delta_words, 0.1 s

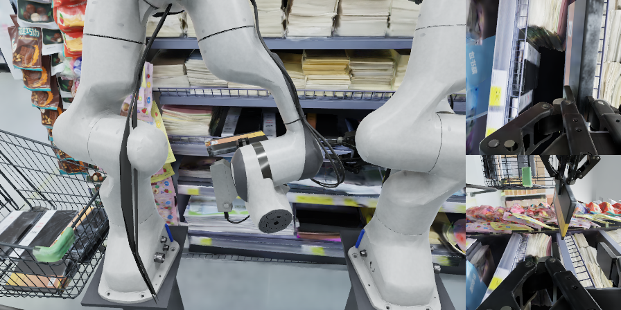R 252 555 769, -98 -3 18, 4 -100 5, 44. L -6 538 770, -19 15 97, -7 -99 14, 13. Camera 700, -3 59 81, 100 5 0

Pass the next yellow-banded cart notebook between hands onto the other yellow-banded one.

R right 2 down 7 away 5 tipnear 1 ccw 1 open 1 L right 3 up 2 away 3 tipaway 1 cw 2 tipleft 1 close 13
